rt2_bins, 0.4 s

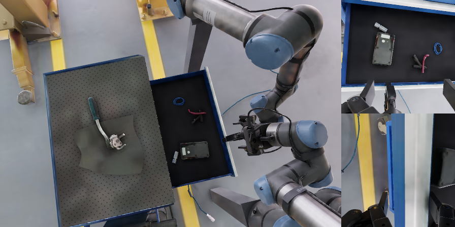R -7 131 -225, 63 0 -78, 78 0 63, 55. L 36 144 97, 40 -20 -90, 1 -97 22, 88. Camera 314 215 995, -5 -23 -97, -98 21 0

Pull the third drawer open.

0 125 128 128 128 128 128 94 128 128 128 128 128 128 0
